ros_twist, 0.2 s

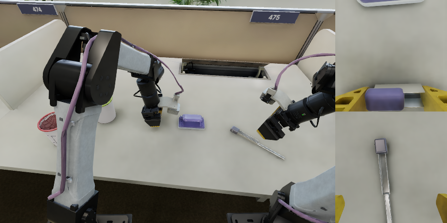R 272 -296 95, 35 34 -87, 67 -75 -3, 94. L 374 67 14, -2 -19 -98, -99 10 0, 52. Camera -89 33 505, 72 -1 -70, -1 -100 0

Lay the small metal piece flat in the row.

right_twist: {linear: {x: 0.000, y: 0.000, z: 0.000}, angular: {x: 0.00, y: 0.00, z: 0.00}}
right_gripper: {position: 0.094}
left_twist: {linear: {x: 0.000, y: 0.000, z: 0.000}, angular: {x: 0.00, y: 0.00, z: 0.00}}
left_gripper: {position: 0.047}
